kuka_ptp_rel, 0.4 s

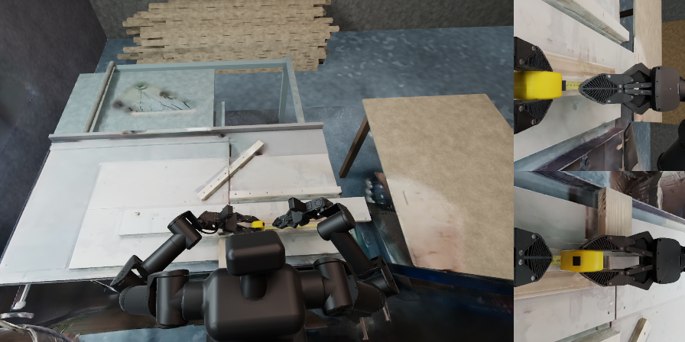R joints 0 -42 5 -135 0 43 82, 335 -113 94, 1 73 -69, 100 -1 0, 0. L joints -19 46 -40 -122 26 26 -46, 334 -34 81, 0 -92 -40, -100 0 0, 32. Camera -137 3 1248, 55 -4 -84, -6 -100 0

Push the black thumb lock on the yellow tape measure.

R: PTP_REL {A1 -0.66, A2 -0.12, A3 1.56, A4 0.15, A5 -0.07, A6 0.30, A7 -1.09}
L: GRIP(0.0)
